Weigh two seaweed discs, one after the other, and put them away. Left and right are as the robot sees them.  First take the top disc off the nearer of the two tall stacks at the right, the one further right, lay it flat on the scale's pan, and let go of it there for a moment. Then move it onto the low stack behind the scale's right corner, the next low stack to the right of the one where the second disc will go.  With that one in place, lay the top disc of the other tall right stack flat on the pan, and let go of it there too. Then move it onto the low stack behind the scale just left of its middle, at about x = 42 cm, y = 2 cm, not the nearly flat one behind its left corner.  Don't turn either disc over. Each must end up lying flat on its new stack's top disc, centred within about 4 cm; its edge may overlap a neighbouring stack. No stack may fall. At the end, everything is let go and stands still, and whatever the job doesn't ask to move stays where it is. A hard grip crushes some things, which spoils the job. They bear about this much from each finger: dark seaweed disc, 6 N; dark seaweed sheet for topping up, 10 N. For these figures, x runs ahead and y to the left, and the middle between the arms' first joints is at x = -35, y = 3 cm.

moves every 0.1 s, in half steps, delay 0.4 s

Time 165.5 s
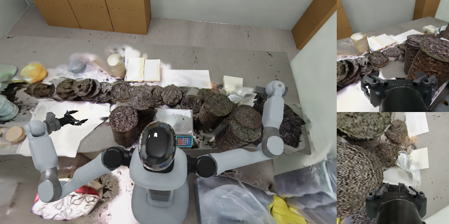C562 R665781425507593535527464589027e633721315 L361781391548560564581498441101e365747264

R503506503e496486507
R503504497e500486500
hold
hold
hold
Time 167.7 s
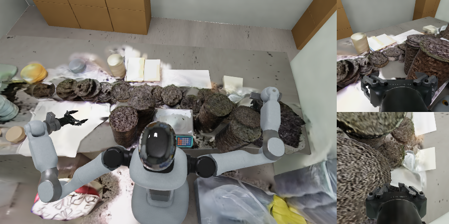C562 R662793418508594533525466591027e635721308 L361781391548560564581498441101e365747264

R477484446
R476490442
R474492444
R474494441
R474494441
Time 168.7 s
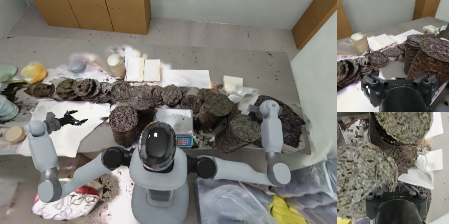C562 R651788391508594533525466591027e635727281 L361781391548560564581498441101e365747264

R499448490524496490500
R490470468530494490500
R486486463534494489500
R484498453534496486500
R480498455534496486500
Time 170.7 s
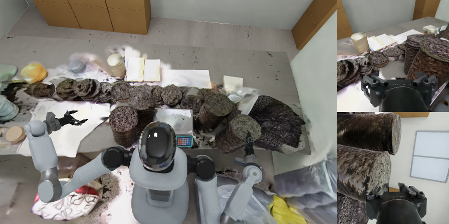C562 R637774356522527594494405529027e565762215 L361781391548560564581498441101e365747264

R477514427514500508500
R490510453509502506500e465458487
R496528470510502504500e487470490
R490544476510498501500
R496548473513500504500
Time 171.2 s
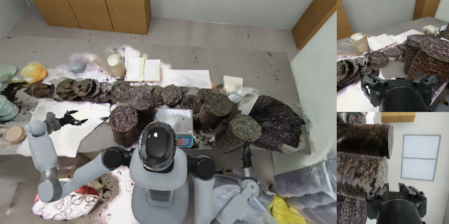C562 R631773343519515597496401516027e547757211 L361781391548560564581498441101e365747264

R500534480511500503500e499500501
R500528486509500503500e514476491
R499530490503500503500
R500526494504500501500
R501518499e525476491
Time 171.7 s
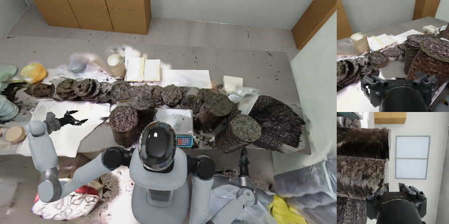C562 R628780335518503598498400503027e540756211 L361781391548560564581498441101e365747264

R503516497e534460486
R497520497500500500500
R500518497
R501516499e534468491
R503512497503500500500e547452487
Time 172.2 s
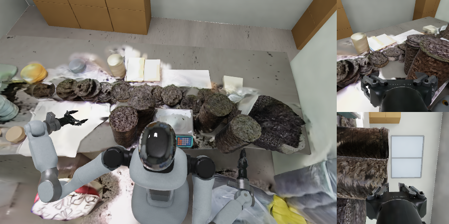C562 R628784334517500598498400500027e544752210 L361781391548560564581498441101e365747264

R496514499
R501510499
R501504499
hold
hold
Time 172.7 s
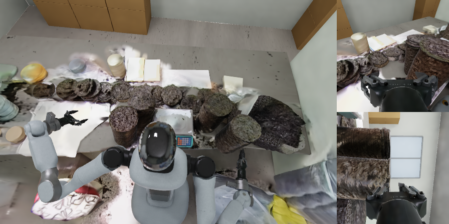C562 R628787334517497598498400498027e550745208 L361781391548560564581498441101e365747264

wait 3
R500480508493500501500
R501460516486500503500
R506434542476500504500e555380490
R512424562467500504500e571370497
R503446576469494503500
R510466575476496502500
R517480573479498504500e569516515
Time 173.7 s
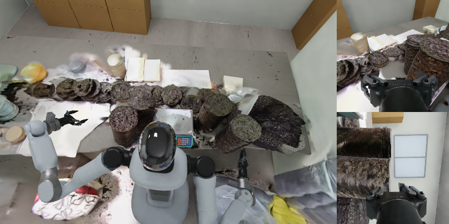C562 R631782336521508598502400508027e556737207 L361781391548560564581498441101e365747264

R507484549487496501500e533550507
R514478551493498499500
R523490559487502501500
R524492572483500503500e595532538
R514494548487498501500e558546527
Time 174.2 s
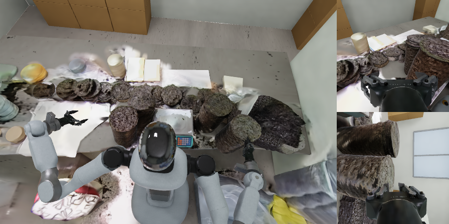C562 R635775351518530594506405530027e572723209 L361781391548560564581498441101e365747264

R519484552493500501500
R526492559486502503500
R526492573483500503500
R519492549490498501500e564516546
R520494548490500501500e560520551
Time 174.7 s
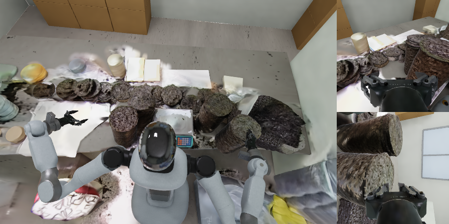C562 R640775364519542589508409541027e588731215 L361781391548560564581498441101e365747264

R527496558486502503500
R524490575484500504500
R519490549490500501500
R520494548489500503500
R526502556482502504500
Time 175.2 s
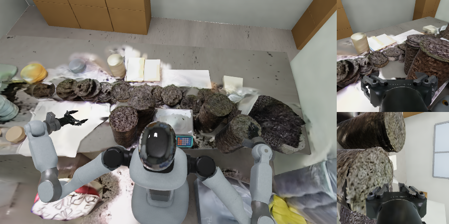C562 R646775379518555582512416554027e608732230 L361781391548560564581498441101e365747264

R529496573482502504500
R519494549489500503500e540502570
R521498547487500504500e534502573
R527504558480502506500
R529500573479502507500
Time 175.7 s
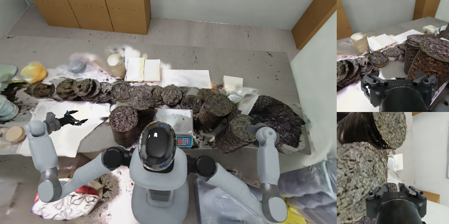C562 R651776391517566574515424564027e623730248 L361781391548560564581498441101e365747264

R520494551489502503500
R521500547487502504500
R524510555477502506500
R524506566477502506500
R523504556480502506500
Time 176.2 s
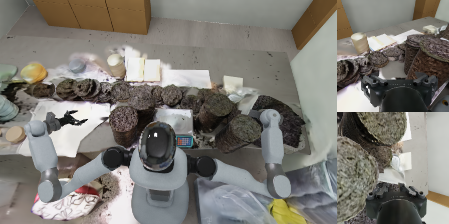C562 R657777406515577562518437575027e633728274 L361781391548560564581498441101e365747264

R521504544483502506500
R517504537486502506500
R514504528489502503500
R510504521492502503500
R506502514
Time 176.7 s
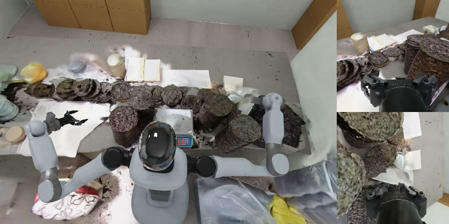C562 R661780416511588547522452585027e636725295 L361781391548560564581498441101e365747264

R504502510496500501500
R503502508494500503500
R501502513494500503500e493480530
R504500513494500503500e493478527
R507500510
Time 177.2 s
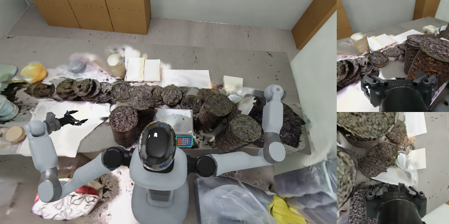C562 R664782422510591539524460588027e635723308 L361781391548560564581498441101e365747264

R504500510496500501500
R501500507
R499498504
hold
hold
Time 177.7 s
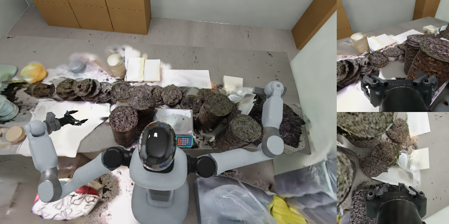C562 R665783424508594534525465590027e633720314 L361781391548560564581498441101e365747264

hold
R499518504497494500523
R499538507496490499523
R499560510493484499517
R500572511491480497505
R503558508494486497500
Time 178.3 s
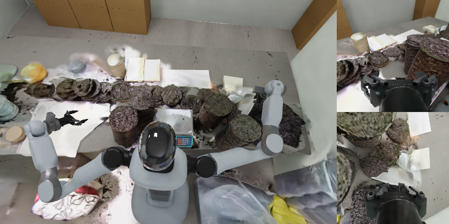C562 R665783425508594534523466591032e632721317 L361781391548560564581498441101e365747264

R501558507493486496500
R501564510493484496500e487500535
R500558508491486497500e486498534
R506556506493486496500
R504564510496484496500
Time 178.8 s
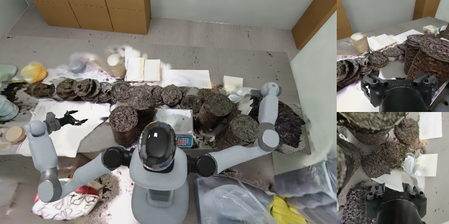C562 R665797428505595530510470595050e631723322 L361781391548560564581498441101e365747264

R503558503494486497500
R501556504496486496500
R503564508497484494500
R499554501496488496500e487504524
R501552501497490494500e489502523
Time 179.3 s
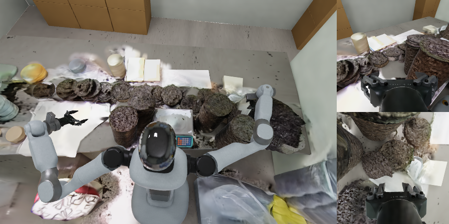C562 R665812430504597526496474597050e628725330 L361781391548560564581498441101e365747264

R506554506499486493500
R500548500499488496500
R501542499499492496500
R501538501500492497500
R499540499500492497500
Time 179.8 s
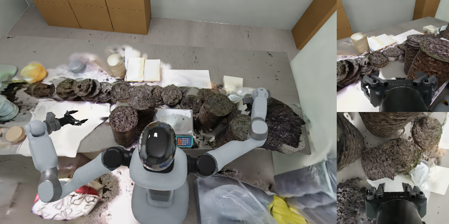C562 R665825432505597525483476596050e625727335 L361781391548560564581498441101e365747264

R500530500500494497500e490496516
R500518500e490490516
R503512500499496496500
R503512503500496497500
R499514501
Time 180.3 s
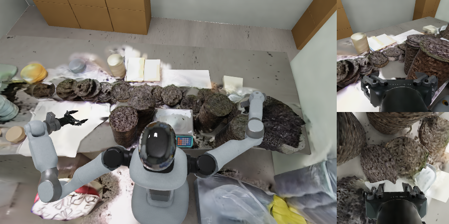C562 R665835433506597525475477594050e624731338 L361781391548560564581498441101e365747264

R499514501500496500500
R500512500
R501512499500496497500e493492513
R500514500e492490514
R500506500
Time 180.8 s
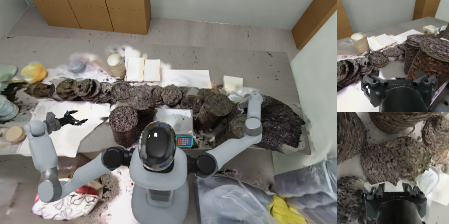C562 R665839433506597525472477593050e622730340 L361781391548560564581498441101e365747264

hold
R500498503
hold
hold
hold
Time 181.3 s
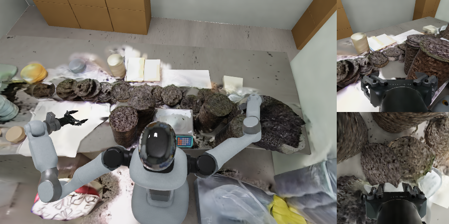C562 R665842432507597525470478593050e621730342 L361781391548560564581498441101e365747264

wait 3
R500504503500500500508
R501508504500500500508
R501514501500500500506
R500516500
R500514500
R497510500e489498514
R499510501e490498516
R504510499
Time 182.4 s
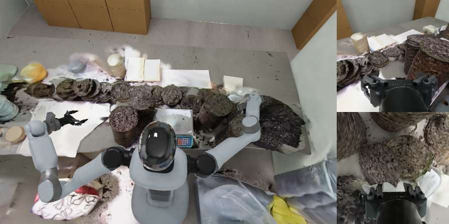C562 R666843434507596526470477593057e620731343 L361781391548560564581498441101e365747264

R503512500
R500516497
R501514499
R500514500
R500514500
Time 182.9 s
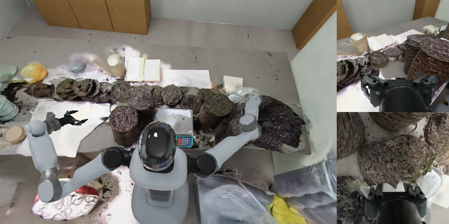C562 R666845435507596526470477593057e618732346 L361781391548560564581498441101e365747264

R499514501e486510517
R499512501e486506517
R506512497
R504512499
R501516499
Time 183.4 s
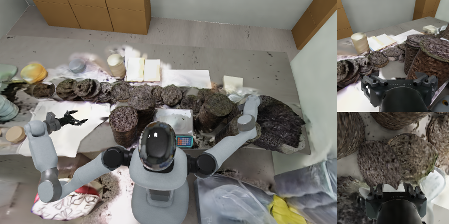C562 R666848435507596526470477593057e617734347 L361781391548560564581498441101e365747264

R499516499
R499514501
R499514501
R499514501
R501510496
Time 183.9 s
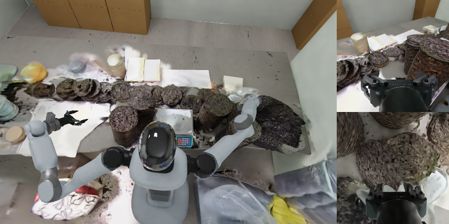C562 R666851436507596526470477593057e614737350 L361781391548560564581498441101e365747264

R501506490
R501504487
R506504483e503490500
R504504487e500490503
R507500484496502499500
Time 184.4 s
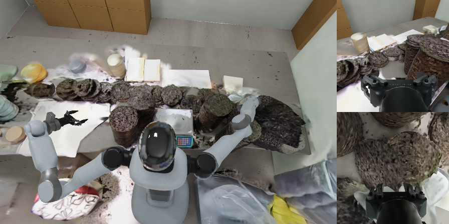C562 R666853436507596526470477593057e613739351 L361781391548560564581498441101e365747264

R499496490496506501500
R497494489494508503500
R496492490496508501500
R499492490496510501500
R496494490497510503500
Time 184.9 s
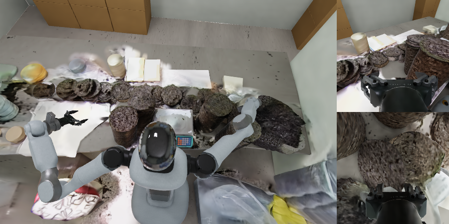C562 R667853433507597525471478593057e614737350 L361781391548560564581498441101e365747264

R500494489497510503500
R499494487497508503500
R500494489496508501500
R497494489496510501500
R497492492494508503491
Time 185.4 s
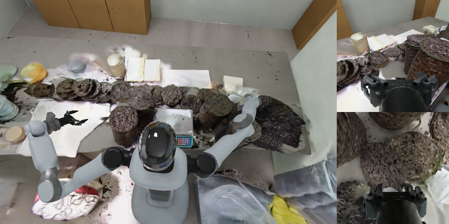C562 R666851431508598521480481596057e614735350 L361781391548560564581498441101e365747264

R493492493496504504491
R496492493497504503493e494492509
R493494490494504503500e494490509
R500494489493502499500
R496496490496502501500
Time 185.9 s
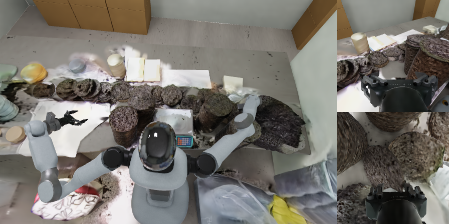C562 R666849429507598517487484598051e614734350 L361781391548560564581498441101e365747264

R494496489496500501500
R496496487494500503500
R494496486
R496498487496500501500
R494498486494498503500
